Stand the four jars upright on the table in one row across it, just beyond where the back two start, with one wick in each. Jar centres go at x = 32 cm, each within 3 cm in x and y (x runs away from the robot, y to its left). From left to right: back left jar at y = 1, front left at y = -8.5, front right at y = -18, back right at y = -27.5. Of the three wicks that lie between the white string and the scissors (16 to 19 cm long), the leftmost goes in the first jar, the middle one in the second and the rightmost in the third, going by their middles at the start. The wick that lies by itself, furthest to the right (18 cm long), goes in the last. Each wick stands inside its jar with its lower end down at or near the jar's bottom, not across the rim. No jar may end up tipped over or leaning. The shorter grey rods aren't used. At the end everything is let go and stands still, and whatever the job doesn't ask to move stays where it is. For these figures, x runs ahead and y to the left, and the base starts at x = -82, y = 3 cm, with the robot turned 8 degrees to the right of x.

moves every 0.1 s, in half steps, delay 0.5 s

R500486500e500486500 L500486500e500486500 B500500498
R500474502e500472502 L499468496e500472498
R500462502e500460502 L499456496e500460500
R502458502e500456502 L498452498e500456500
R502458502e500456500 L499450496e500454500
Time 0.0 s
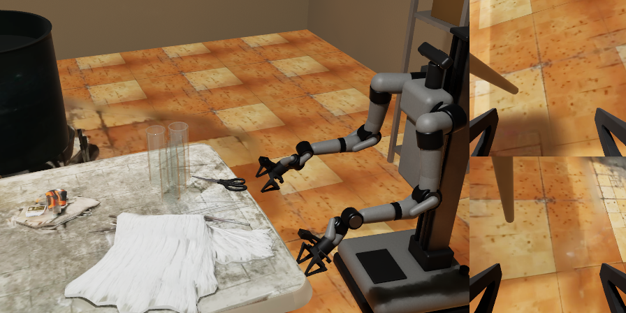C530 R525843782426567499479477595090e641789795 L556842643430566472481520596089e668790678

R502456502e500456500 L499450496e500454498
R500456502e500454502 L499452496e500454498
R500456502e500454502 L499452496e500454498
R500456502e500454500 L498452498e500454500
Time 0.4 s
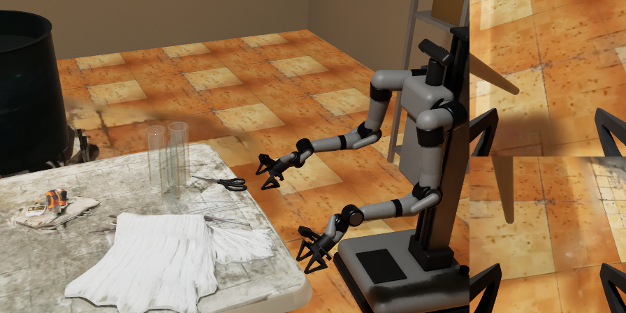C530 R525840782426567499479477595090e641786795 L556839643430566472481520596089e668787678

R502458502e500456500 L498452498e500456500
R502458502e500456502 L498452498e500456500
R502458502e500454502 L499452496e500454498
R500456502e500454500 L499450496e500454498
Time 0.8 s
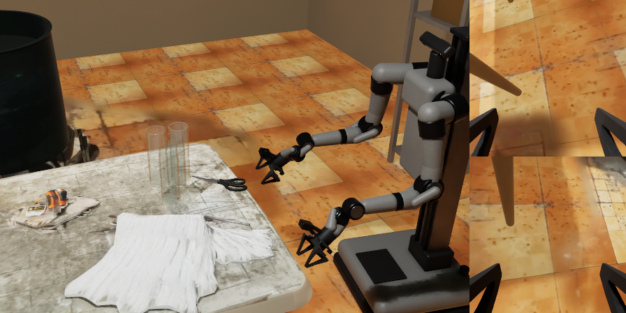C530 R525831782425567499479477595090e641778795 L556831643430566472481520596089e668779678

R500458502e500454500 L499450496e500454498
R502458502e500456502 L498452498e500456500
R502458502e500456502 L498452498e500456500
R502458502e500456502 L498450498e500454500
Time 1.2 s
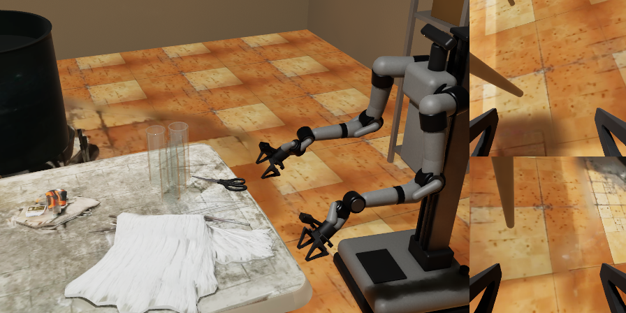C530 R525825782425567499479477595090e641772795 L556825643430566472481520596089e668773678

R500456502e500454500 L499450496e500454498
R500456502e500454500 L499452496e500454498
R502458502e500454502 L498452498e500454500
R502458502e500454502 L498450498e500454500
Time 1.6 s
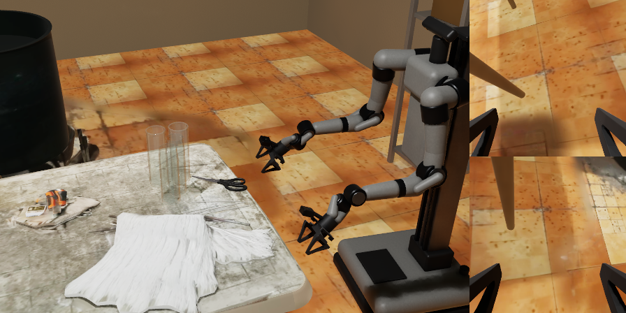C530 R525817782425567499479477595090e641764795 L556817643430566472481520596089e668765678

R502458502e500456500 L498450498e500454500
R502458502e500456500 L499452496e500456498
R502458502e500456502 L499452496e500456498
R500458502e500454502 L499450496e500456498
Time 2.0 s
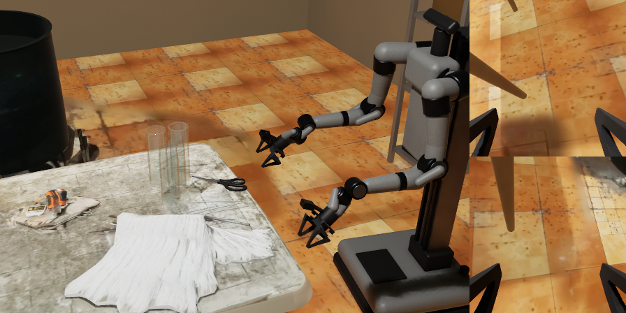C530 R525810782425567499479477595090e641757795 L556810643430566472481520596089e668758678

R500456502e500454500 L498450498e500454500
R500456502e500454500 L498452498e500454500
R502458502e500454502 L498452498e500454500
R502458502e500456502 L499452496e500456498
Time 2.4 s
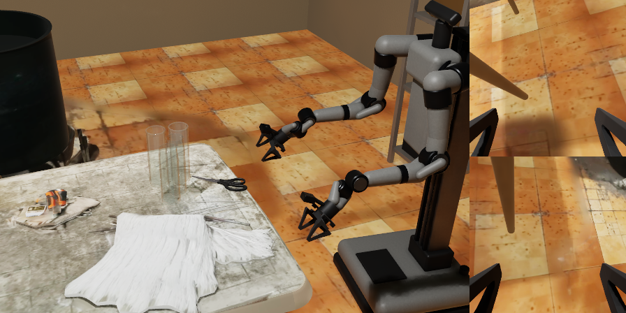C530 R525803782425567499479477595090e641750795 L556803643430566472481520596089e668751678

R502458502e500456500 L499452496e500456498
R502458502e500456500 L499452496e500454498
R500456502e500454502 L498450498e500454500
R500456502e500454502 L498450498e500454500
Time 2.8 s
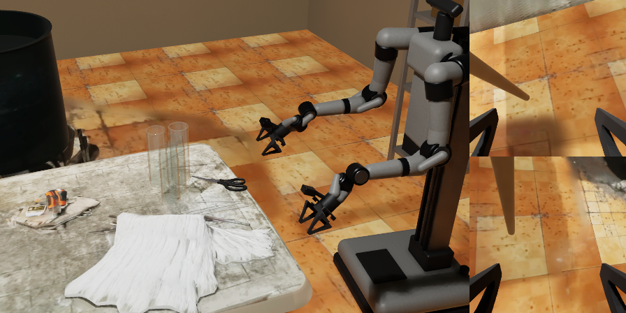C530 R525797782425567499479477595090e641744795 L556797643430566472481520596089e668745678

R500456502e500454502 L498450498e500454500
R502458502e500456500 L499452496e500454498
R502458502e500456500 L499452496e500454498
R502458502e500456502 L498452498e500456500
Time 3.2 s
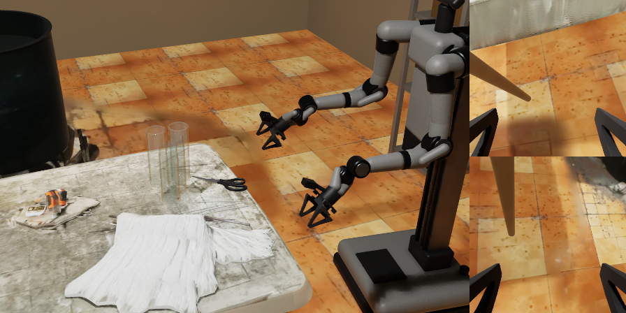C530 R525789782425567499479477595090e641736795 L556789643430566472481520596089e668737678

R500456502e500454502 L498452498e500456500
R500458502e500454500 L498452498e500454500
R500456502e500454500 L498452498e500454498
R502456502e500456502 L498452498e500454498
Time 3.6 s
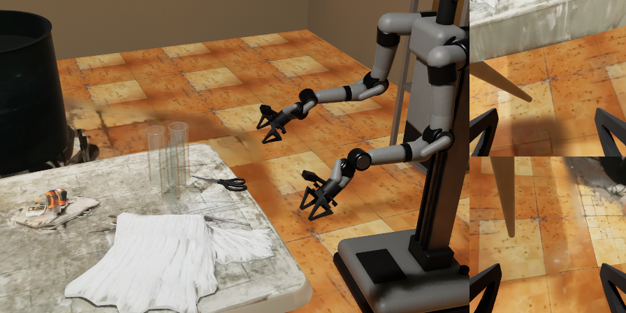C530 R525782782425567499479477595090e641729795 L556782643430566472481520596089e668730678

R502458502e500456502 L498452498e500456500
R502458502e500456500 L498452500e500456500
R500456502e500454500 L498452498e500454500
R500468500e500466502 L499464496e500466498
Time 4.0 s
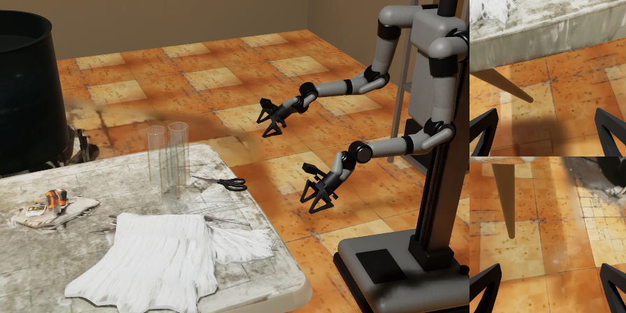C530 R525775782425567499479477595090e641722795 L556775643430566472481520596089e668723678

R500482502e500480502 L498478498e500480498
R502496502e500492500 L498488498e500492500
Re500496500 L498492500e500496500
Re500496500 L498494498e500496500
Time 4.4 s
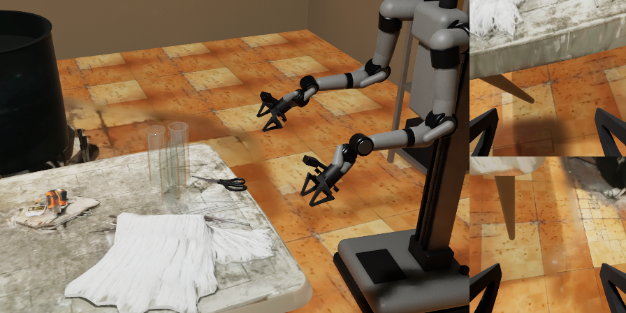C530 R525768782425567499479477595090e641716795 L556768643430566472481520596089e668717678

Re500496500 L498494498e500496500
L498494498
L498494500
L498496500
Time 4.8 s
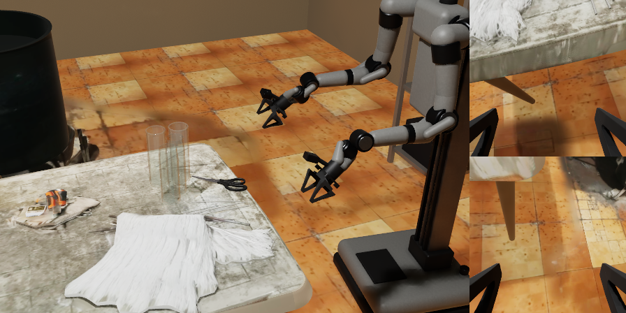C530 R525766782425567499479478595090e642713796 L556766643430566472481520596089e670714678

hold
R521494496496494501500 L520494511503506503500
R541490491491488502500 L540490521505510505500
R582490481485476503486 L582490537508520508486
R614492476481468502486 L612498549513526507486
R634490478481464504482 L629496557514530509482
R637488475479462504490 L631494564514532509490
R631486472479462504485 L625492562514532509484
R625486472481464504491 L619494563514532509490
R595490478485474503492 L590498548511524506491
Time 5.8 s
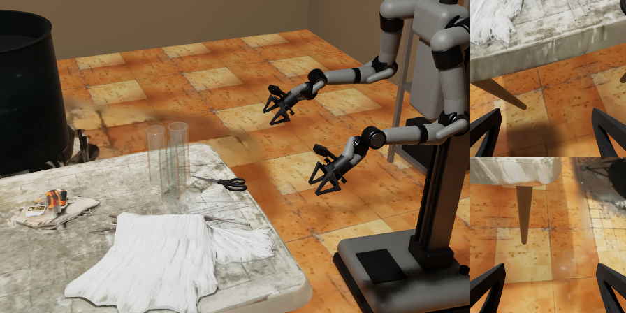C530 R534761778424563485468484593078e652714802 L564761649423561483489514598078e682715677

R567496482490482500500 L566500537507516504500
R533498491494490499500 L531498519504508501500
R509492498 L509494504
R500492498
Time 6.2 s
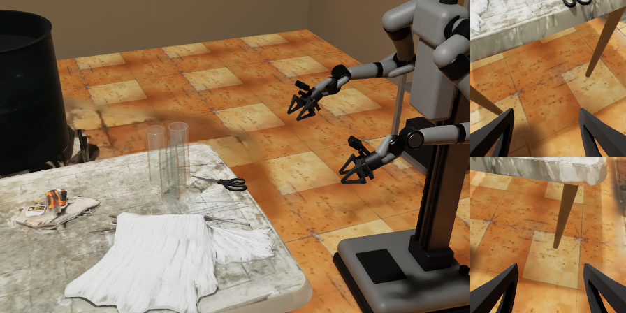C530 R559757773429555457446495584056e675713814 L588757660416554506510504599056e710713677

R498492498 L500496502
R498492498
R498494498
R500494498
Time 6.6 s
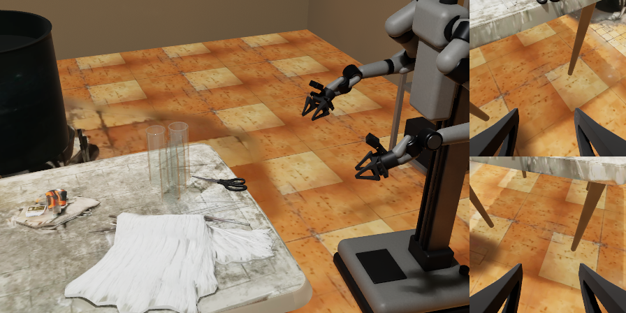C530 R571757771434553446437501578051e685710818 L599757665416552516519500598050e722709680

R500496498
R500496500
hold
hold
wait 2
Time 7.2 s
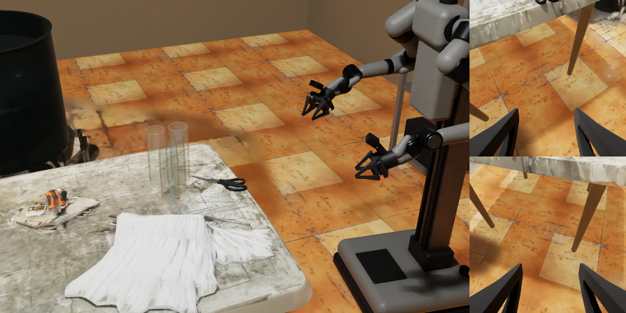C530 R571756770434552446437501577051e685710818 L599757666416552517519500598050e722709679

B505498501
B509495502
B514493503
B517492504
B518491504
B518491505
B517491505
B517491505
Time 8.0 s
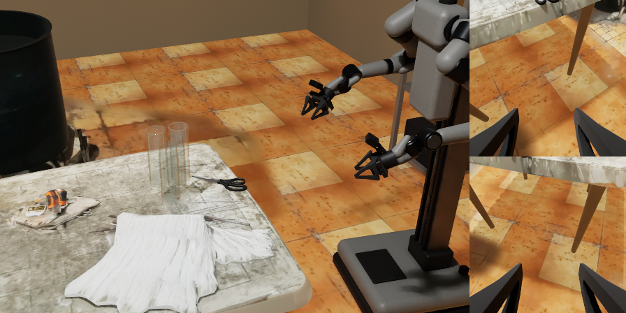C530 R570756770434552446437500577051e684710818 L598757666416552517519500598050e721709680

B517491505
B518491505
B518491505
B518491505
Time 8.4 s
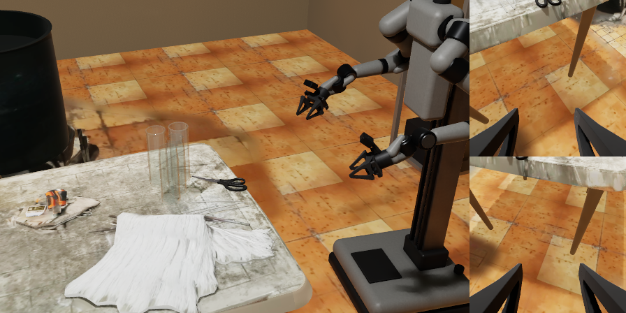C530 R564756770434552445436500577051e679710819 L594757666416552516519500598050e717709681

B518491505
B517491505
B517491505
B517491505
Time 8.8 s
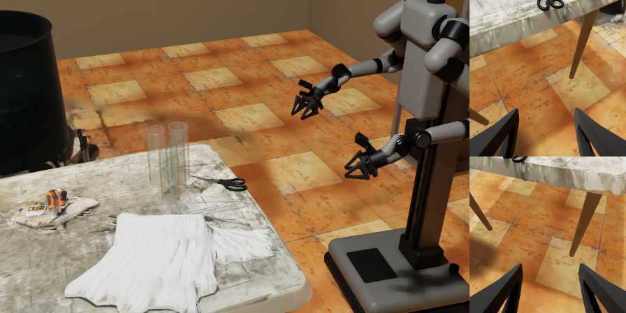C530 R559756770435552444435500576051e673710820 L590757666416552515518500598050e713709682

B518491504
B518491504
B518490505
B518490505
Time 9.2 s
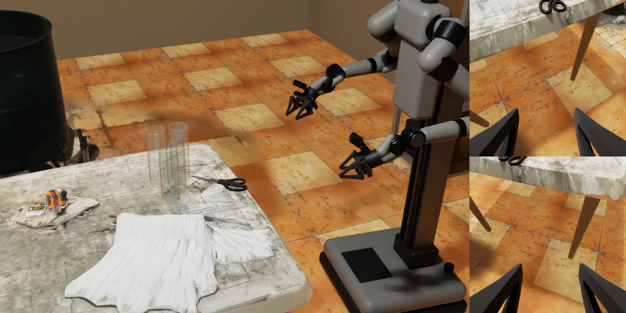C530 R554756770435552444434500576051e667710821 L586757666416552514517500599050e708709683

B518490505
B518491505
B518491505
B517491505
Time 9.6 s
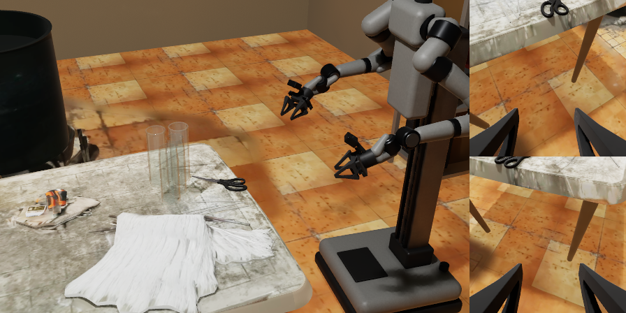C530 R549756770436552443434500575051e662710822 L581757666416552514516500599050e704709685

B517491505
B517491505
B517491505
B518491505
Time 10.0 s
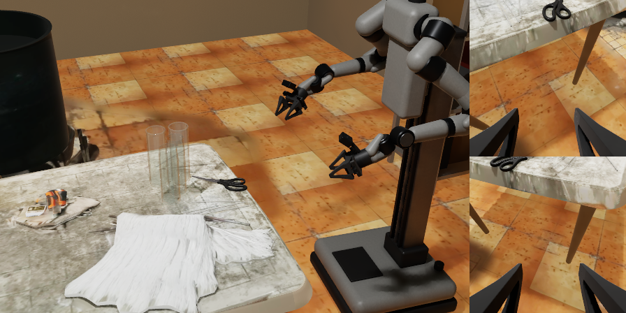C530 R543756770437552442433500574051e656710823 L577757667415552513515500599050e699709686

B518491505
B518491505
B518491505
B518491505
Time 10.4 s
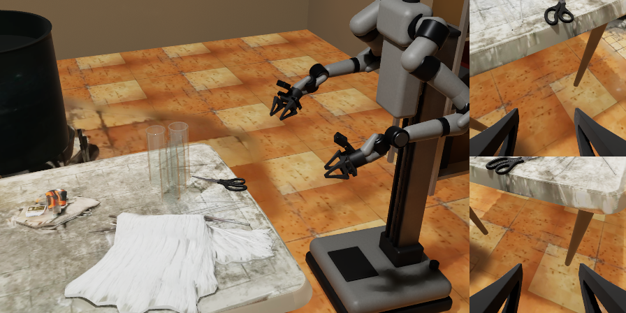C530 R538756769437552442432500574051e650710824 L573757666415552512514500599050e695709687

B517490504
B517490504
B517490505
B518491505
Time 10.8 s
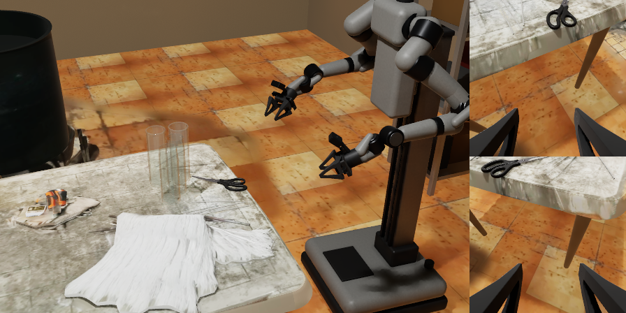C530 R534756769438552441432500573051e645710824 L569757666415552511513500599050e691709688

B518491505
B518491505
B518491505
B517491505
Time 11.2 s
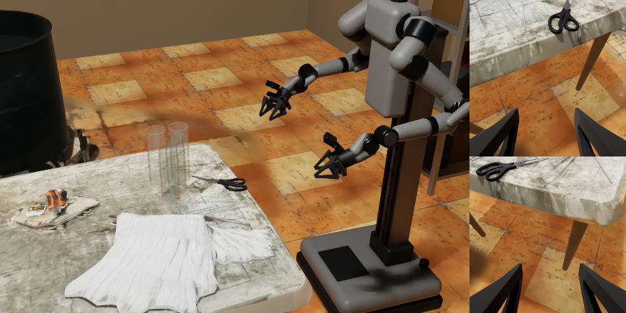C530 R528756768438552441431500572051e639710825 L565757666415552510512500599050e687709689

B517491505
B517491505
B517491505
B518491505
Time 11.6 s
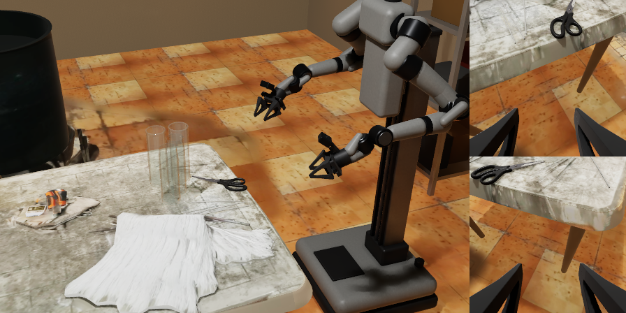C530 R522756768439552440430500571051e633710826 L560757666415552509511500599050e682709691

B518491504
B518491505
B518490505
B517490505
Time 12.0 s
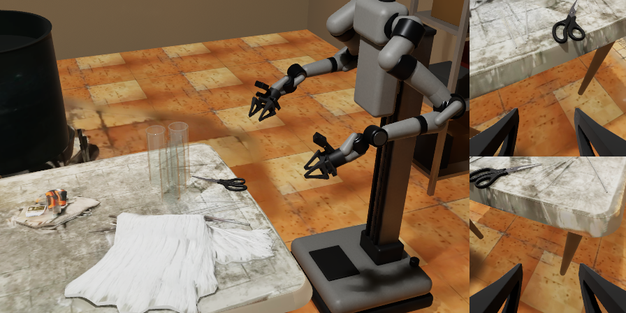C530 R517756767440552439429500571051e627710826 L556757666415552508510500600050e677709692

B517490505
B517491505
B517491505
B518491505
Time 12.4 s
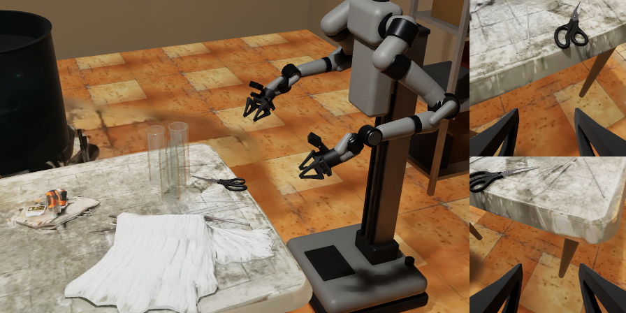C530 R512756767440552439429500570051e621710826 L552757666415552508509500600050e673709693

B518491505
B518491504
B518491505
B517491505
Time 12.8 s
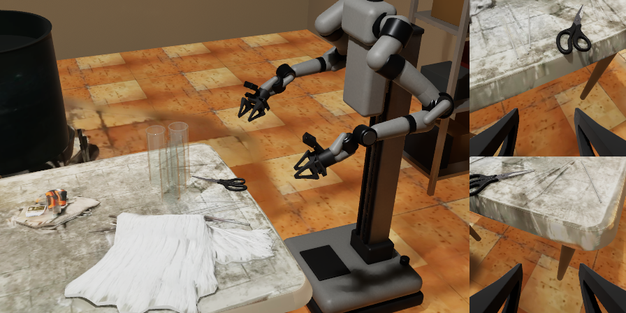C530 R507756766441552438428500569051e615710827 L547757666415552507508500600050e668709694

B517491505
B517491505
B517490505
B518490505
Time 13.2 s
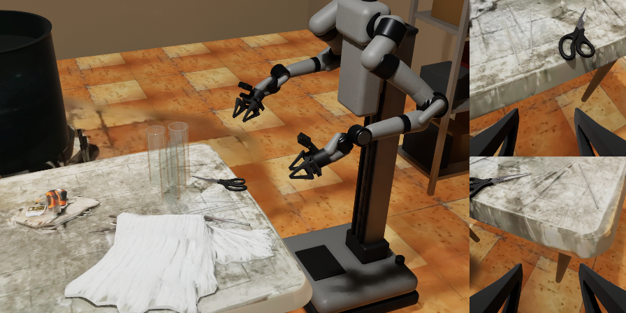C530 R501756765441552438427500569051e609710827 L543757665415552506507500600050e664709695

B518490504
B518491505
B518491505
B517491505
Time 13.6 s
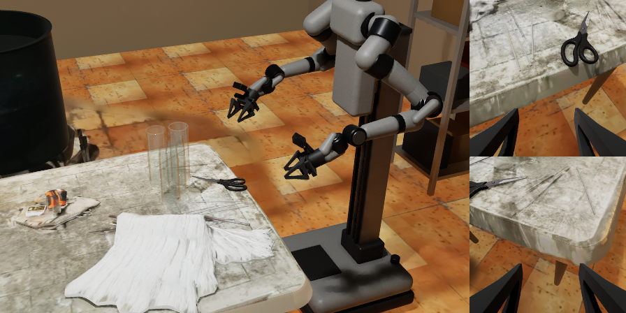C530 R497756765442552437427500568051e604710828 L540757665415552505506500600050e660709695

B517491505
B517491505
B517491505
B518491505
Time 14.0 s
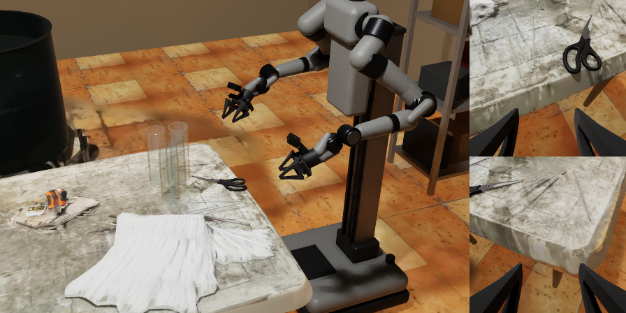C530 R492756764443552436426500567051e598710828 L535757665415552504505500600050e655709696

B518491505
B518490504
B518490505
B517490505
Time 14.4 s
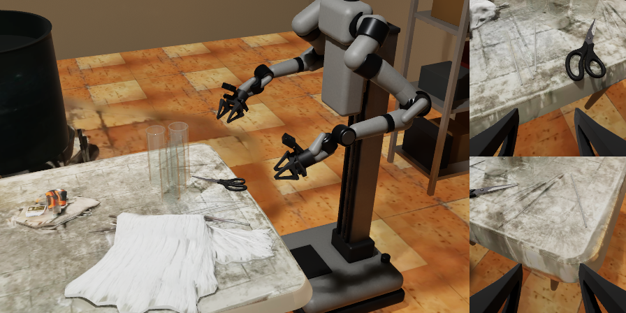C530 R486756763443552436425500566051e592710828 L531757664415552503504500600050e650709697

B517491505
B517491505
B517491505
B517491504
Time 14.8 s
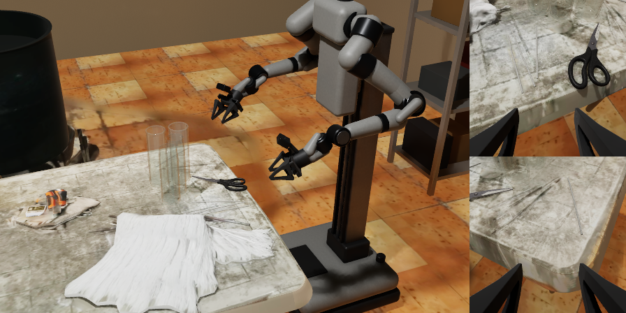C530 R481756762444552435425500566051e586710828 L526757664414552502503500600050e646709698

B518491505
B518491505
B518491505
B517490505
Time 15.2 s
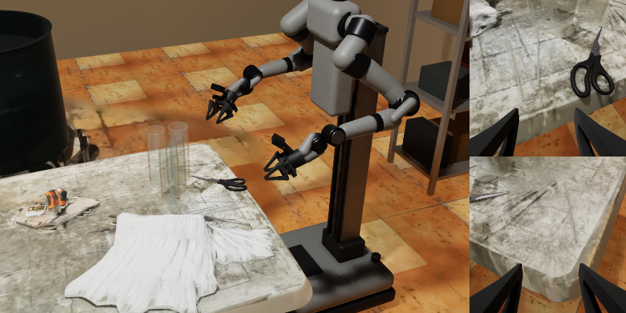C530 R475756761445552435424500565051e580710828 L522757663414552501502500600050e641709698

B517490505
B517490505
B517491504
B518491504
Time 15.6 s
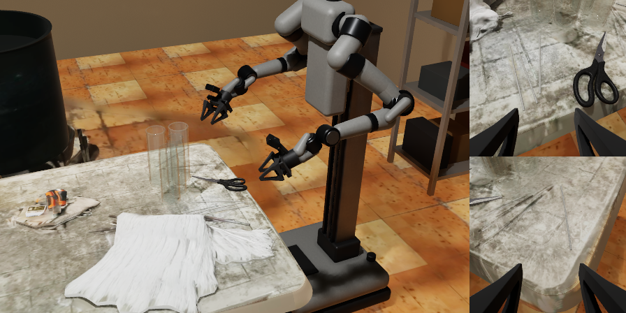C530 R470756760445552434423500564051e574710828 L518757662414552501501500600050e636709699

B518491505
B518491505
B517491505
B517491505
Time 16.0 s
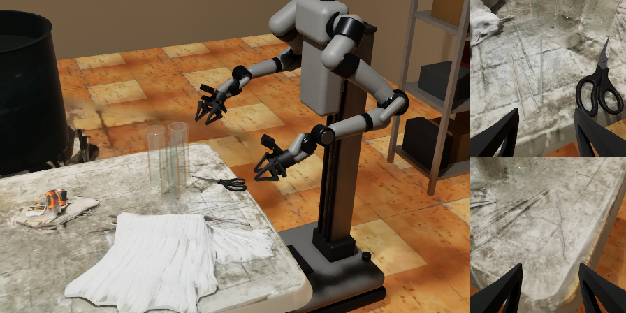C530 R465756759446552434423500563051e568710828 L514757662414552500500500600050e632709700

B517490505
B517490505
B517490505
B513493503
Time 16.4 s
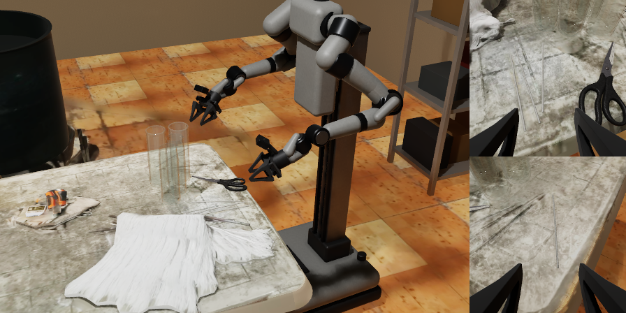C530 R460756758447552433422500563051e563710828 L510757661414552499499500600050e628709700

B509495502
B504497501
hold
hold
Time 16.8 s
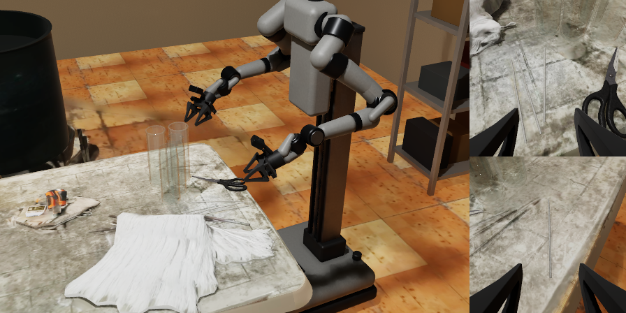C530 R455756756447552433421500562051e557710828 L505757661414552498498500600050e623709701

hold
L505520498499488502494
L510540498498478504494
L519574498499462506468
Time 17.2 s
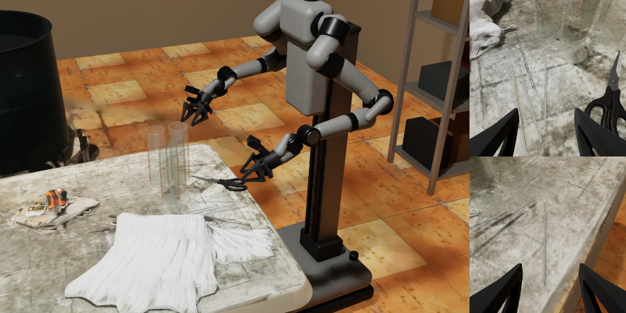C530 R452756756448552432421500561051e553710828 L503757660414552498497500600050e620709701

L531596495499450506471
L535580505502462505484
L535548510503478504500e502500528
L512524499499490502500e500498496
L492522498
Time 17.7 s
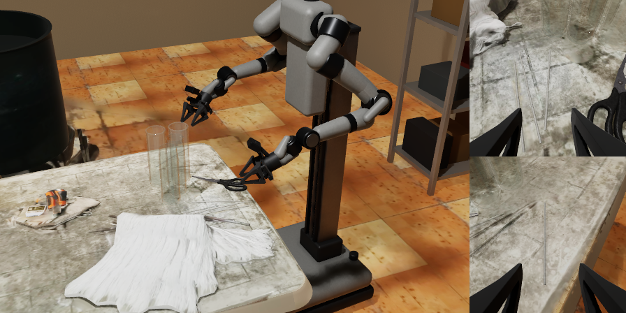C530 R452756756448552432421500561051e553710828 L503760660414550492492501600045e619710703

L489512495
L493496492
L499498497
hold
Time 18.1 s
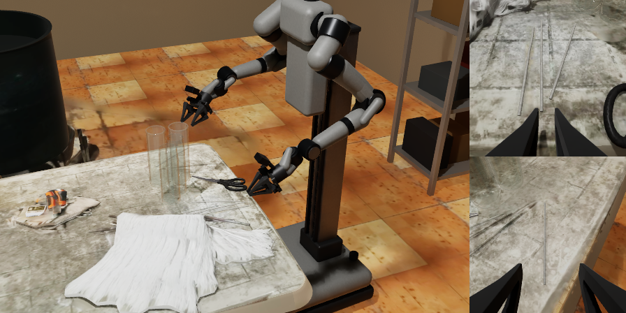C530 R452756756448552432421500561051e553710828 L509775661417547470466500594014e617713714

hold
R502518501499500502500 L499502497500496500500
R504540500498500504500 L498506495
R511576505496500503476 L495506496
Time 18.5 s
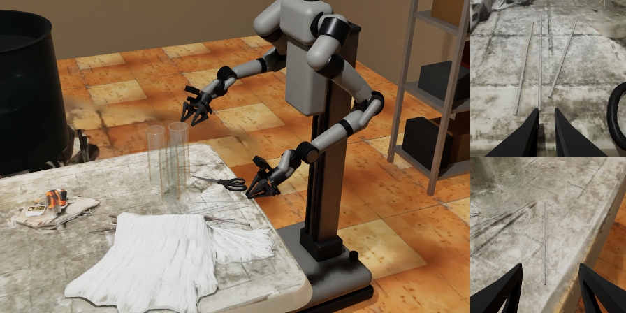C530 R452756756448552432421500561051e553710828 L508777661417548470466499594014e616714713

R515592505496500505476 L495504496
R510578502496502503488 L494504495
R503550495 L495506496e496498480
R486522487e477506487 L494504495e496496476
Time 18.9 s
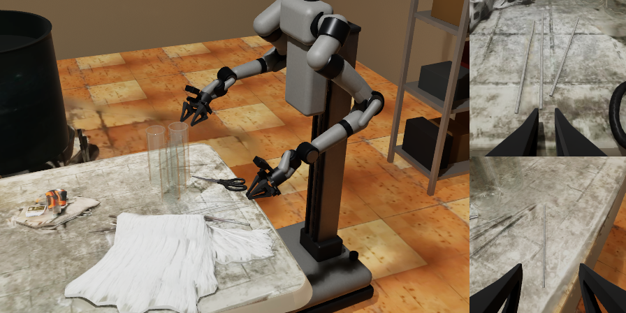C530 R452757756447550431421500561051e553710828 L508778661418548469465500594014e615714713

R482514483e473506487 L493500492
R485506491 L491500487
R490498498 L489502486
R496498498 L489502486
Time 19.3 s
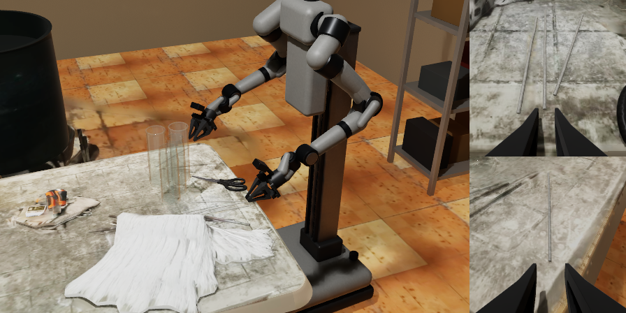C530 R456775757446548431421500561026e553712824 L508780660418548469464500593014e614714712

L488502488
L494500493e495496482
Le501496485
L501500503500500500485
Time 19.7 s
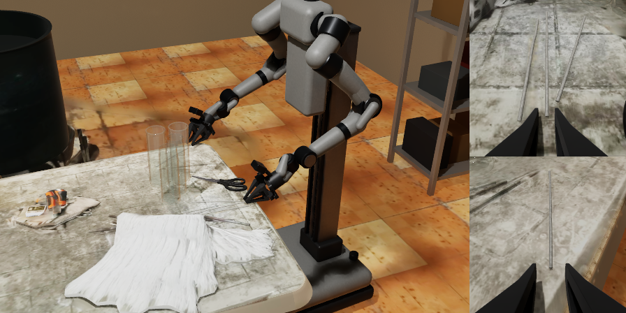C530 R454778755447547430420500561026e550713822 L506780658418547469464500593014e613715709

L503502499500498500485
hold
hold
hold
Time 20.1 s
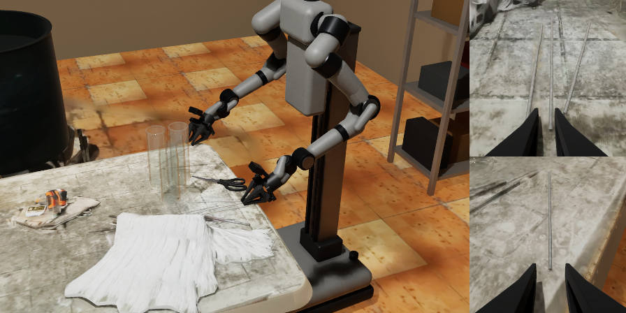C530 R453778755446547430421500561026e550713822 L504780656417547469464500593015e611715707

hold
hold
hold
hold
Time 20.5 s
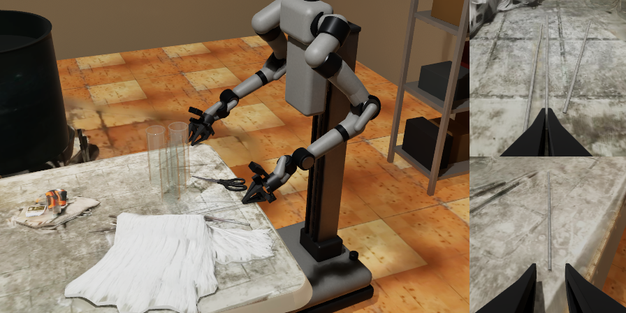C530 R453778755446547430421500561026e550713822 L504780656417547468464500593002e611715706

hold
R499500497 L500480500
R495502496 L498462499
R496504494 L470434488495510496499
R494504495 L446422470490516493499
R496504494 L418396457484524492499
R495504496 L403374452482528491499
